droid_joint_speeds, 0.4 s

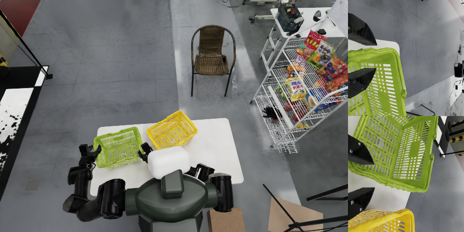R joints -29 -2 66 -75 -44 29 -34, 449 184 181, 65 40 -65, 53 -85 0, 45. L joints 1 45 -4 -65 42 9 -15, 496 546 184, 82 -1 -57, -1 -100 1, 45. Camera -165 -18 1638, 53 -3 -85, -6 -100 0

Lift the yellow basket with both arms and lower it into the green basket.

[-0.20, -0.42, -0.06, -0.68, -0.48, 0.39, -0.23, 0.07, 0.46, 0.19, 0.29, -0.99, 0.37, 0.48, 0.57, 0.07]
